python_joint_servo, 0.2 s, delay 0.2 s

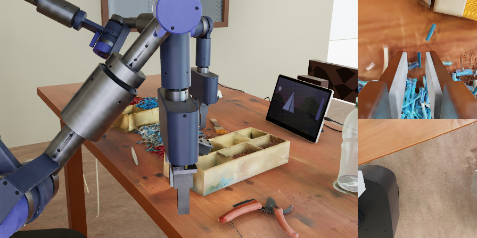R joints 119 -68 -67 -105 13 139 -4, 425 -480 111, 3 1 -100, -2 -100 -1, 90. L joints 26 87 -34 -47 -51 92 -62, 605 149 22, -1 0 -100, 18 -98 0, 15. Camera 312 -1129 452, 16 94 -30, 99 -17 1
right.servo_j([2.081, -1.194, -1.166, -1.837, 0.228, 2.420, -0.073])
right.gripper.move(0.090)
left.servo_j([0.459, 1.524, -0.598, -0.828, -0.884, 1.607, -1.076])
left.gripper.move(0.015)

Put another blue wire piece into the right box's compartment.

right.servo_j([2.080, -1.198, -1.169, -1.839, 0.227, 2.419, -0.070])
left.servo_j([0.461, 1.527, -0.593, -0.819, -0.882, 1.599, -1.067])
